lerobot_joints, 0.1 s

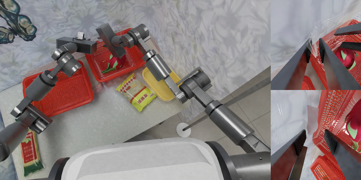R joints 158 -112 -113 -39 17 62 86, 687 125 172, 57 42 -71, -56 -43 -71, 44. L joints -124 -83 142 -102 -2 82 -39, 687 206 189, 69 -17 -70, -28 -96 -3, 16. Camera 67 10 997, 35 -4 -93, -11 -99 0
{"right_j1.pos": 158.1, "right_j2.pos": -112.2, "right_j3.pos": -112.7, "right_j4.pos": -38.5, "right_j5.pos": 16.9, "right_j6.pos": 62.3, "right_j7.pos": 85.5, "right_grip.pos": 46, "left_j1.pos": -124.0, "left_j2.pos": -83.3, "left_j3.pos": 141.7, "left_j4.pos": -101.8, "left_j5.pos": -1.9, "left_j6.pos": 82.1, "left_j7.pos": -38.8, "left_grip.pos": 17}

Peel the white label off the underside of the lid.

{"right_j1.pos": 159.3, "right_j2.pos": -113.0, "right_j3.pos": -112.8, "right_j4.pos": -34.5, "right_j5.pos": 17.2, "right_j6.pos": 59.5, "right_j7.pos": 85.2, "right_grip.pos": 41, "left_j1.pos": -124.0, "left_j2.pos": -83.3, "left_j3.pos": 141.7, "left_j4.pos": -101.7, "left_j5.pos": -1.9, "left_j6.pos": 82.1, "left_j7.pos": -38.8, "left_grip.pos": 0}
